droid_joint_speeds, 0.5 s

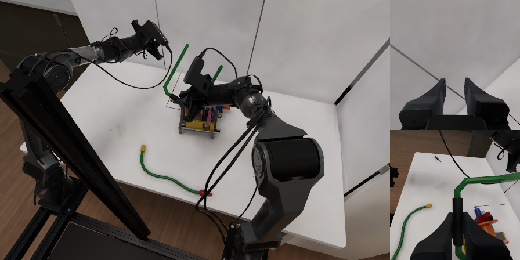R joints 24 93 -64 66 47 -106, 312 -10 248, 17 81 -56, 98 -10 16, 16. L joints -11 115 -87 31 -8 7, 594 173 253, 91 -27 -32, -41 -73 -54, 29. Camera -159 -195 799, 55 16 -82, 29 -96 0

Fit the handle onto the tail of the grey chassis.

[0.00, 0.00, 0.00, 0.00, 0.00, 0.00, 1.00, 0.02, -0.08, 0.13, 0.31, -0.31, 0.37, 0.71]
